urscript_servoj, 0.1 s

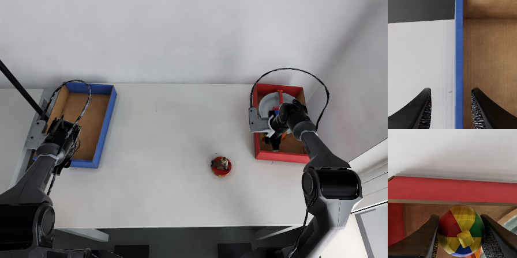R joints -2 114 -81 2 56 -91, 408 -293 53, 11 0 -99, 99 -2 11, 40. L joints 3 91 -60 26 59 -97, 295 394 99, 3 40 -92, 100 -4 1, 40. Camera -3 1 850, 48 -3 -87, 1 -100 3
servoj([-0.0383, 1.9919, -1.4164, 0.0311, 0.9858, -1.5936]) # right
rq_move(146) # right
servoj([0.0440, 1.5825, -1.0450, 0.4534, 1.0273, -1.6878]) # left
rq_move(147) # left

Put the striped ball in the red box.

servoj([-0.0364, 2.0358, -1.4058, 0.0363, 0.9312, -1.5967]) # right
rq_move(255) # right
rq_move(146) # left
